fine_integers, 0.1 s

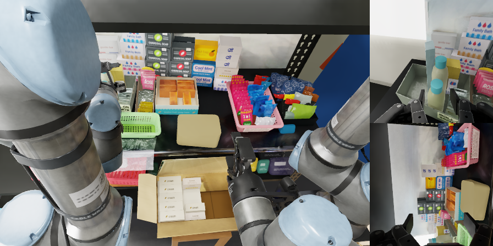R 136 -58 230, 98 -3 -18, -18 1 -98, 85. L 435 304 174, 84 20 -50, 23 -97 0, 47. Camera -175 125 725, 62 -11 -78, -11 -99 6
13606,-5847,22984,-13178,13689,-11394,8542,43516,30365,17359,-26106,-3046,-15078,4693

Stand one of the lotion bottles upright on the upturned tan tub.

11886,-6494,24954,-13362,13890,-11250,8760,43511,30366,17366,-26103,-3048,-15082,4634
